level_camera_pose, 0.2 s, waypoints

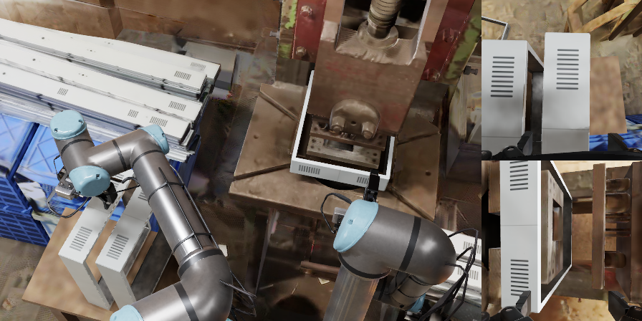R 370 1465 861, 24 23 94, 5 -97 23, 87. L -383 1365 745, -2 100 -7, -93 0 36, 85. Camera 1784, 0 84 54, 100 0 0
R593866465524523594505403523087 L404841436498600493407500536085

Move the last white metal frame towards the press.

R592866465524523594505403523088 L404835436498600493407500536085
